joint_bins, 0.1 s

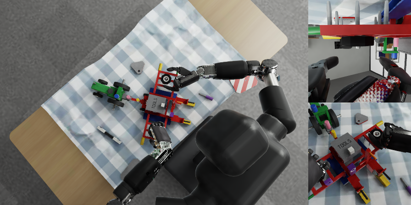R joints -51 -53 41 -94 120 3 -25, 405 -82 101, 81 52 -26, -53 85 1, 68, tips 15 4 146, -3 94 141, -2 40 81, -17 39 79, -33 39 78. L joints -90 63 -91 -126 -52 46 -47, 271 134 97, 26 16 -95, 54 -84 1, 63, tips 8 9 147, 22 94 138, 14 40 79, 28 40 75, 44 41 72. Camera 292 112 1104, 7 -7 -99, -70 -72 0

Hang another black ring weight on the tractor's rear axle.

128 129 128 129 129 129 127 177 128 128 128 128 128 128 128 128 128 128 128 128 128 128 128 126 128 125 128 130 129 130 162 128 128 128 128 128 128 128 128 128 128 128 128 128 128 128
